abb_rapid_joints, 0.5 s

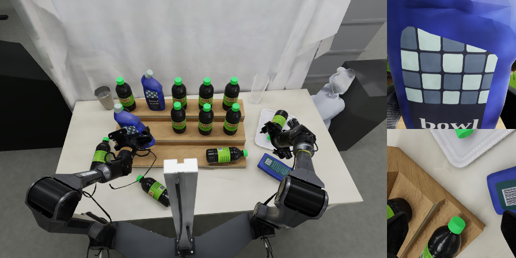R joints -29 77 -49 25 47 17, 292 -376 179, 45 12 -88, -76 -47 -45, 94. L joints -29 84 -27 -35 -34 -4, 359 179 196, 91 -12 -40, 4 -93 37, 86. Camera -159 -22 976, 56 -4 -83, -6 -100 0
T_ROB_R: MoveAbsJ [-29.0,77.4,-49.0,25.1,47.4,17.4], vmax, fine, tool0;
T_ROB_R: g_MoveTo 93.9;
T_ROB_L: MoveAbsJ [-28.5,84.2,-27.4,-34.6,-33.6,-3.5], vmax, fine, tool0;
T_ROB_L: g_MoveTo 85.9;

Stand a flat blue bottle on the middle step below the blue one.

T_ROB_R: MoveAbsJ [-34.7,80.1,-46.8,19.8,47.9,37.7], vmax, fine, tool0;
T_ROB_R: g_MoveTo 99.0;
T_ROB_L: MoveAbsJ [-35.1,104.7,-41.9,-37.2,-58.5,12.4], vmax, fine, tool0;
T_ROB_L: g_MoveTo 56.6;
